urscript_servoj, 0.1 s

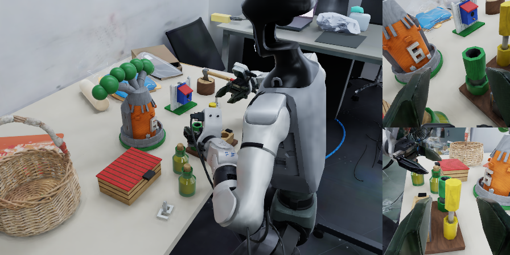R joints 1 -59 5 3 58 -20 75, 207 -153 128, 27 96 -5, 96 -27 0, 44. L joints -2 59 -34 -53 -22 18 15, 214 23 113, 72 -66 -21, -69 -68 -26, 54. Camera -125 688 609, 39 -74 -55, -88 -47 1
servoj([0.0193, -1.0248, 0.0866, 0.0483, 1.0151, -0.3481, 1.3020]) # right
rq_move(119) # right
servoj([-0.0293, 1.0332, -0.6013, -0.9244, -0.3775, 0.3106, 0.2592]) # left
rq_move(86) # left

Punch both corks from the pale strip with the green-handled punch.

servoj([0.0865, -1.1221, -0.0097, -0.0855, 1.1288, -0.2823, 1.2509]) # right
rq_move(115) # right
rq_move(82) # left
